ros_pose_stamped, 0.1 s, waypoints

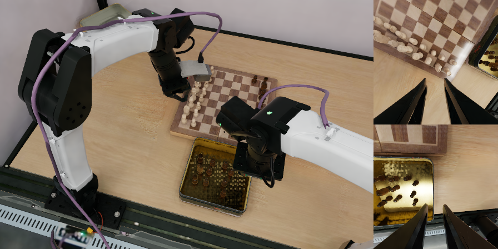R 163 -86 105, 9 -10 -99, -1 -100 10, 26. L 338 148 108, 7 -25 -97, -88 -47 6, 28. Camera -119 6 725, 51 14 -85, 27 -96 0
right_pose: {position: {x: 0.1630, y: -0.0860, z: 0.1048}, orientation: {x: 0.998, y: -0.002, z: 0.043, w: 0.049}}
right_gripper: {position: 0.0255}
left_pose: {position: {x: 0.3382, y: 0.1483, z: 0.1075}, orientation: {x: 0.853, y: -0.505, z: 0.096, w: 0.090}}
left_gripper: {position: 0.0285}

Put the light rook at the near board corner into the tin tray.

right_pose: {position: {x: 0.1624, y: -0.0877, z: 0.1114}, orientation: {x: 0.998, y: -0.007, z: 0.043, w: 0.039}}
right_gripper: {position: 0.0257}
left_pose: {position: {x: 0.3117, y: 0.1440, z: 0.1080}, orientation: {x: 0.946, y: -0.285, z: 0.144, w: 0.047}}
left_gripper: {position: 0.0280}
